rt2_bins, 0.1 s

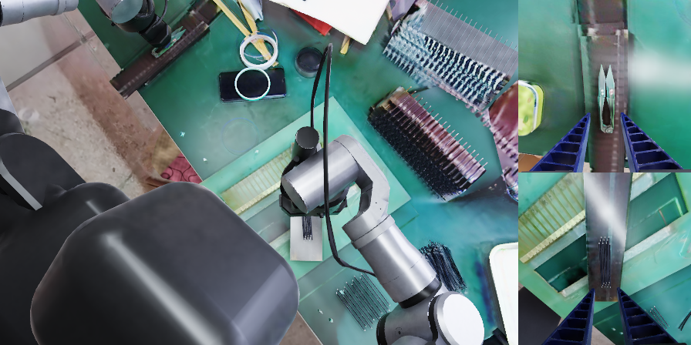R 299 -42 92, 0 1 -100, 71 -70 0, 31. L 379 481 49, 26 0 -97, -2 -100 -1, 41. Camera 124 -61 1057, 17 15 -97, 67 -74 0

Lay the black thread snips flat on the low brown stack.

0 129 128 128 128 127 128 179 128 128 133 128 128 128 152
